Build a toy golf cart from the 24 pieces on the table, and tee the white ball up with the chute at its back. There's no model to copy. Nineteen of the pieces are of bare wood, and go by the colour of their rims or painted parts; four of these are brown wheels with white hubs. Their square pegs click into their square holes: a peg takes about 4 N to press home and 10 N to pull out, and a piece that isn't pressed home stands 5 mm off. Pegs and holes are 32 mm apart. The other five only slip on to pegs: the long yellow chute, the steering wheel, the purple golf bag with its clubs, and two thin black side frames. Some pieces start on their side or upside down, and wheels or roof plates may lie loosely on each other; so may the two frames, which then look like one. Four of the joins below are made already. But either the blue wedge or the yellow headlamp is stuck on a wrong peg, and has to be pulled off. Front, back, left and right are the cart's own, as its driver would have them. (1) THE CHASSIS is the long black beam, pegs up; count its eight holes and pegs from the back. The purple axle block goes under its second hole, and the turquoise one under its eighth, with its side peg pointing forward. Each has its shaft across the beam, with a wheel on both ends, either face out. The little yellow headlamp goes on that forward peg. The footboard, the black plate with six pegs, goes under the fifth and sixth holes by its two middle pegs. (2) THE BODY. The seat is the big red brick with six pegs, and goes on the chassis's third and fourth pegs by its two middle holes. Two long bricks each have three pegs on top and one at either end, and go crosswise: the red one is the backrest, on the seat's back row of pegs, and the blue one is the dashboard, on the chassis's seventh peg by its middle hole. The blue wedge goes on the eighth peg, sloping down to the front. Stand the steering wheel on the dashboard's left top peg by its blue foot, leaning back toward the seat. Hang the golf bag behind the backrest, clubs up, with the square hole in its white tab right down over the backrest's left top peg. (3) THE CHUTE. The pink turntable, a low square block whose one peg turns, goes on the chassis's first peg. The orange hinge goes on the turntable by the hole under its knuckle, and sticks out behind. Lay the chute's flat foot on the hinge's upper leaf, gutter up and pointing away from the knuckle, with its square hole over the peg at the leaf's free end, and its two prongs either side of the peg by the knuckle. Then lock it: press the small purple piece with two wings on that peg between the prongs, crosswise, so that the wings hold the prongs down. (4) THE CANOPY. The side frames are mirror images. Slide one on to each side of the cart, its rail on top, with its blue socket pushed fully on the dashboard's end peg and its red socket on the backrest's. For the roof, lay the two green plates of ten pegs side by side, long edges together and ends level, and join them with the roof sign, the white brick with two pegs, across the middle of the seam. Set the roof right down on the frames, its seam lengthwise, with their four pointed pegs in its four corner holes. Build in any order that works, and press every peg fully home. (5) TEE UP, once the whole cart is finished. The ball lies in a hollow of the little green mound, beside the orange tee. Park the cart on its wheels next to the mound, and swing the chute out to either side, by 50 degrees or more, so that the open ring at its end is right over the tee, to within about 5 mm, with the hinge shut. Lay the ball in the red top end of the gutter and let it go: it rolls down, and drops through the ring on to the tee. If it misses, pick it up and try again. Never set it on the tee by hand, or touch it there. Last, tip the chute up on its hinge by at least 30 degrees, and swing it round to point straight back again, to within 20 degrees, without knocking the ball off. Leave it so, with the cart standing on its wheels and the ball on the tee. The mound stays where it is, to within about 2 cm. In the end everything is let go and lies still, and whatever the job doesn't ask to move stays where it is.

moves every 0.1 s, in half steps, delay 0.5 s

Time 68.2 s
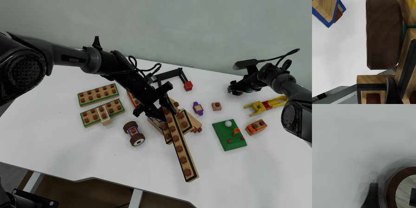C554 R585656381490587549598500521066 L512624326571565473571434526031

R500500500500500500460
R500500500500500500460
R500502498500500500460
R500500500500500500460
